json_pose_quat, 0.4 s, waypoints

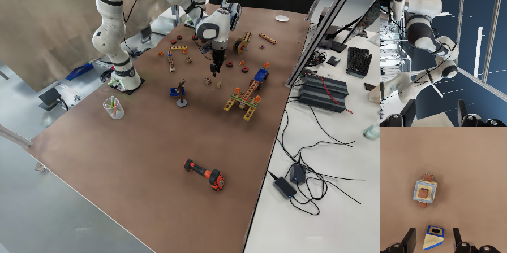R 522 -226 91, 4 -3 -100, 9 100 -3, 49. L 337 162 271, -15 -87 48, 7 47 88, 55. Camera 821 -1087 765, -29 48 -83, 87 49 -2
{"right": {"position": [0.522, -0.226, 0.091], "rotation": [0.020, 0.043, 0.999, -0.014], "gripper": 0.049}, "left": {"position": [0.337, 0.162, 0.271], "rotation": [0.857, 0.509, -0.045, -0.069], "gripper": 0.055}}

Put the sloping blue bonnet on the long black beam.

{"right": {"position": [0.553, -0.232, 0.090], "rotation": [0.006, 0.067, 0.998, 0.001], "gripper": 0.053}, "left": {"position": [0.338, 0.163, 0.271], "rotation": [0.855, 0.513, -0.047, -0.067], "gripper": 0.054}}
